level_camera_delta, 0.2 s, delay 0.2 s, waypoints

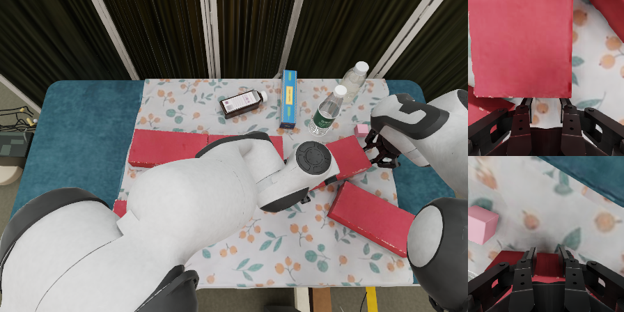R 434 815 337, -20 98 3, 35 10 -93, 29. L 189 815 241, 10 99 13, 34 9 -94, 29. Camera 852, 1 93 38, 100 -1 0

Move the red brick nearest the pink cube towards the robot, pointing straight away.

R481485488501501498499 L517482508500500500500
